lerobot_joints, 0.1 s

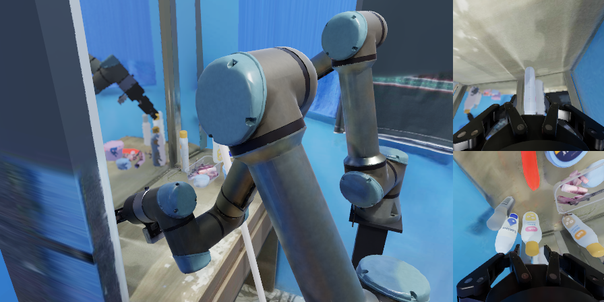R joints 69 -74 111 -162 -96 9, 655 -425 174, 49 -30 -82, 52 86 0, 60. L joints 73 -59 125 -217 -90 0, 668 220 123, 83 -24 -50, 28 96 0, 67. Camera 92 791 645, 36 -84 -41, -92 -40 0
{"right_j1.pos": 68.6, "right_j2.pos": -74.3, "right_j3.pos": 110.9, "right_j4.pos": -161.7, "right_j5.pos": -95.9, "right_j6.pos": 8.7, "right_grip.pos": 68, "left_j1.pos": 73.2, "left_j2.pos": -59.0, "left_j3.pos": 125.0, "left_j4.pos": -216.6, "left_j5.pos": -89.9, "left_j6.pos": 0.3, "left_grip.pos": 77}

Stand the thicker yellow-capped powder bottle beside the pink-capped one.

{"right_j1.pos": 68.6, "right_j2.pos": -73.3, "right_j3.pos": 110.6, "right_j4.pos": -162.3, "right_j5.pos": -95.9, "right_j6.pos": 8.7, "right_grip.pos": 23, "left_j1.pos": 73.2, "left_j2.pos": -59.0, "left_j3.pos": 125.0, "left_j4.pos": -216.6, "left_j5.pos": -89.9, "left_j6.pos": 0.3, "left_grip.pos": 77}
